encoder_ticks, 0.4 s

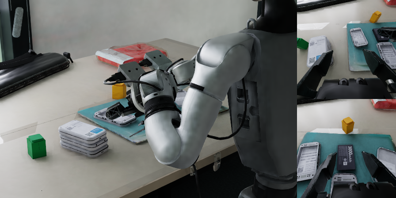R joints -42 5 16 6 37 55 -49, 382 -3 38, 80 5 -60, 6 -100 0, 63. L joints -7 31 7 -45 -78 68 55, 276 162 74, 83 0 -56, 1 -100 1, 74. Camera -626 849 550, 71 -60 -37, -65 -76 0
1570,2108,2225,2112,2466,2671,1486,63,1964,2405,2126,1535,1158,2824,2679,74

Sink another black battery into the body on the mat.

1565,2116,2243,2118,2460,2658,1487,63,1964,2406,2123,1533,1157,2823,2684,75
